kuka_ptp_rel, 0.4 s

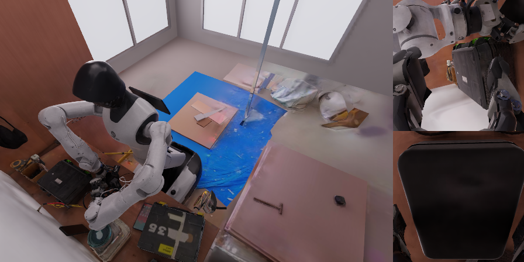R joints -145 82 117 -115 -18 -15 17, 272 -85 32, -8 15 -98, 89 47 0, 120. L joints -16 -58 34 -75 95 22 78, 351 39 248, -55 -76 -35, 13 33 -93, 65. Camera 473 769 1278, -55 -34 -76, -53 85 0

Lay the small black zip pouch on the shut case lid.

R: PTP_REL {A1 -0.09, A2 0.05, A3 0.02, A4 0.16, A5 0.03, A6 -0.09, A7 -0.04}
R: GRIP(79.3)
L: GRIP(65.8)
